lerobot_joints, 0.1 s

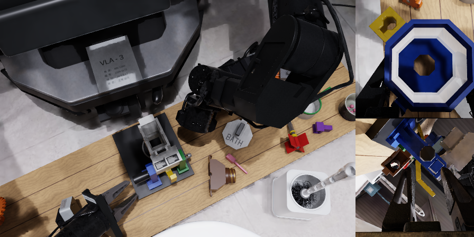R joints 17 143 -115 42 52 113, 298 -58 219, -44 82 -37, -72 -7 70, 28. L joints -33 133 -53 5 55 -139, 166 272 207, -4 68 -73, 100 3 -3, 64. Camera 427 4 912, -33 12 -94, 34 94 0
{"right_j1.pos": 16.9, "right_j2.pos": 143.4, "right_j3.pos": -114.6, "right_j4.pos": 41.7, "right_j5.pos": 52.1, "right_j6.pos": 113.4, "right_grip.pos": 28, "left_j1.pos": -32.7, "left_j2.pos": 133.0, "left_j3.pos": -52.6, "left_j4.pos": 5.1, "left_j5.pos": 54.7, "left_j6.pos": -139.4, "left_grip.pos": 63}

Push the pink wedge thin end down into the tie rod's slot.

{"right_j1.pos": 16.9, "right_j2.pos": 143.4, "right_j3.pos": -114.6, "right_j4.pos": 41.7, "right_j5.pos": 52.1, "right_j6.pos": 113.4, "right_grip.pos": 29, "left_j1.pos": -32.1, "left_j2.pos": 136.8, "left_j3.pos": -53.4, "left_j4.pos": 3.1, "left_j5.pos": 56.5, "left_j6.pos": -140.3, "left_grip.pos": 22}
